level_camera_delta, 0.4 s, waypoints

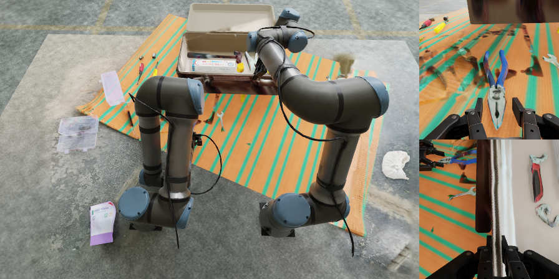R 217 848 815, -34 92 -16, 5 19 98, 16. L -114 1014 579, 4 55 84, 100 0 -5, 50. Camera 1034, -1 88 48, 100 1 0

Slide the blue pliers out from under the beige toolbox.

R500497500501500500484 L508458506500500500499
